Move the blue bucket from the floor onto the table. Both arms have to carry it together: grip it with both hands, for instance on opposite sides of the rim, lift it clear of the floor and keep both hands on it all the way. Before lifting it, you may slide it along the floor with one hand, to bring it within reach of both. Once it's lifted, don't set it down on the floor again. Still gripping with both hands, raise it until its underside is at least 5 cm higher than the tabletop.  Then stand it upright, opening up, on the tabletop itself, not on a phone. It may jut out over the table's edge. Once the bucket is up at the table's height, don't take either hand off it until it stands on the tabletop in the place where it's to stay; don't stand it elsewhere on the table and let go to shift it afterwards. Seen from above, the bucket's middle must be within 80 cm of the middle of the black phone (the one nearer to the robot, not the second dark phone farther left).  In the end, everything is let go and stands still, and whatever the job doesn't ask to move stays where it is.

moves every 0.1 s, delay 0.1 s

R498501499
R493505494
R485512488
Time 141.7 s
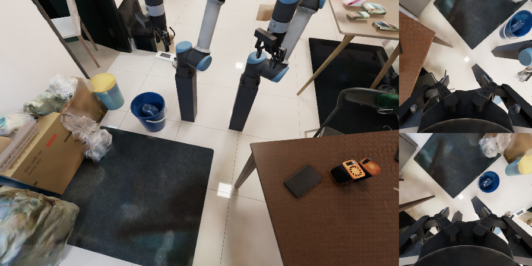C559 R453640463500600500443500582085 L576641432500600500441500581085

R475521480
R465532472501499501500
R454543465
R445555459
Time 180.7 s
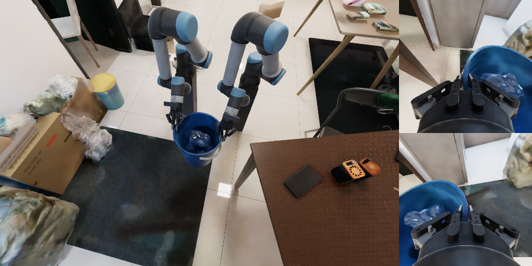C559 R461739404492566425405518527017 L532739385470570435405483526017

R509476498 L506475497
R509475497 L506475497
R509475497 L506474497
R509474497 L506474496
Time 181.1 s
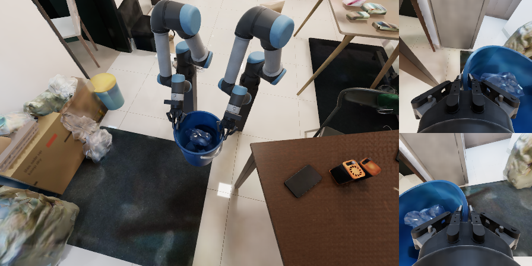C559 R462733403492566425405518526017 L533733384470570435405483526017

R509474497 L506474496
R508478497 L505478497
R508478497 L505478497
R508478496 L505477497
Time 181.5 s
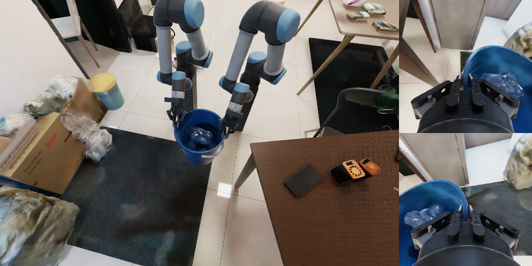C559 R464728403492566426405518526017 L535728383470570435405483526017

R508476496 L505476496
R508474496 L505474496
R508473496 L505473496
R508473496 L505473496
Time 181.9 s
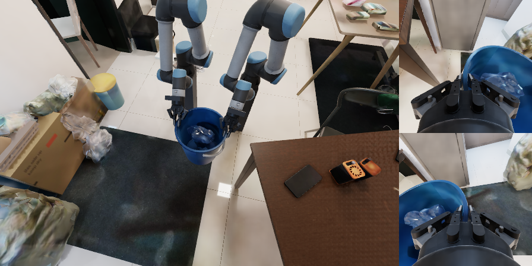C559 R465724402492566426405518526017 L536724383470570435405483526017

R508473496 L505473496
R508473495 L505473496
R507477496 L504477496
R507477496 L504477496
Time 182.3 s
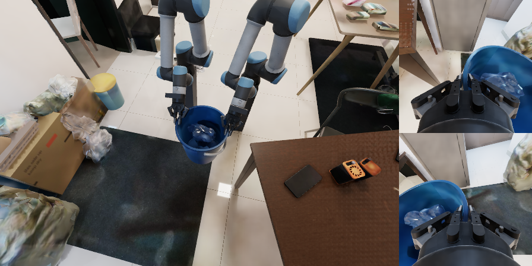C559 R467717401492566426405518526017 L538718382470570435405483526017

R507477496 L504477496
R507475496 L504475496
R508474496 L505474496
R508473496 L505473496
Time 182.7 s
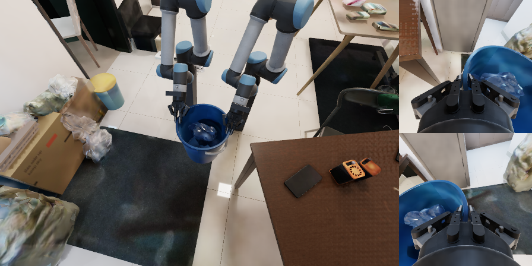C559 R468713400492566426405518526017 L539713381470570435405483526017

R508473496 L505473496
R508472496 L505472496500500501490
R508472496 L505472496
R507477496 L504477497
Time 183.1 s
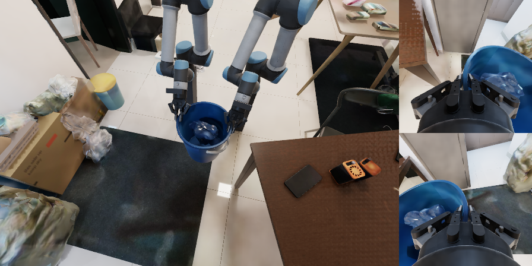C559 R470708400492566426405518526017 L540708380470570435405483526017

R507477496 L504477497
R507477496499499500490 L504476497
R507475496 L504475496
R508474496 L505473496
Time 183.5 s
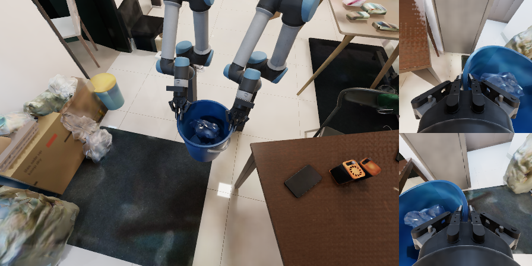C559 R471702399492566426405518526017 L542702380470570435405483525017

R508473496 L505473496
R508472496 L505472496
R508472496 L505472496
R508472496 L505472496
